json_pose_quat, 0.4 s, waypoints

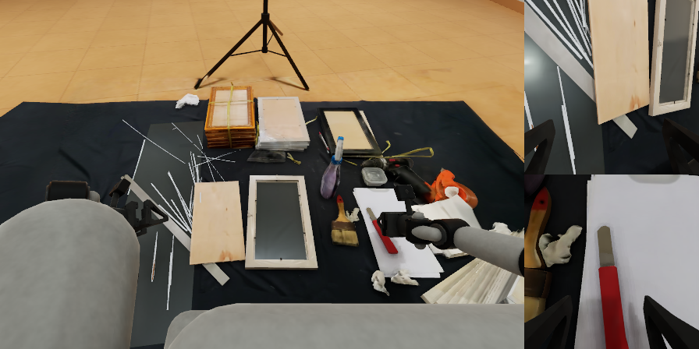R 517 -338 82, 65 4 -76, 4 -100 -1, 57. L 456 344 150, 38 -55 -75, 4 -79 61, 89. Base. Camera 64 60 745, 70 -1 -71, 0 -100 1
{"right": {"position": [0.517, -0.338, 0.082], "rotation": [0.012, -0.938, -0.019, -0.347], "gripper": 0.057}, "left": {"position": [0.456, 0.344, 0.150], "rotation": [0.310, 0.931, 0.083, 0.176], "gripper": 0.089}, "base": [0.000, 0.000, 0.000]}

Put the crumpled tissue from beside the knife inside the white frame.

{"right": {"rotation": [0.013, -0.937, -0.020, -0.347], "gripper": 0.058}, "left": {"position": [0.452, 0.344, 0.160], "rotation": [0.309, 0.931, 0.084, 0.176], "gripper": 0.090}}
